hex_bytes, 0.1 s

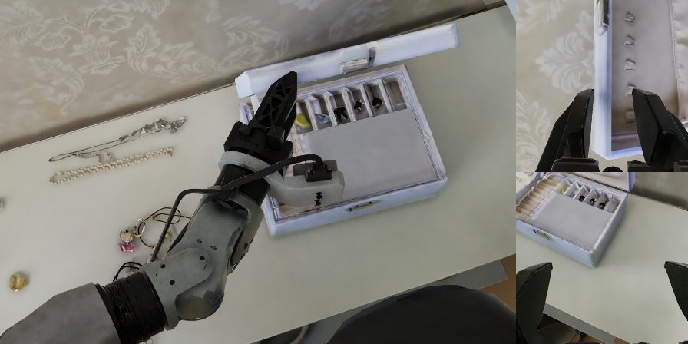R 313 566 173, -57 57 59, 74 5 67, 82. L 33 560 272, 41 8 91, 2 99 -10, 29. Camera 769, 0 95 31, 100 0 0

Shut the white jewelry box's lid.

8008008008008008000008177FC7DE800800800A71
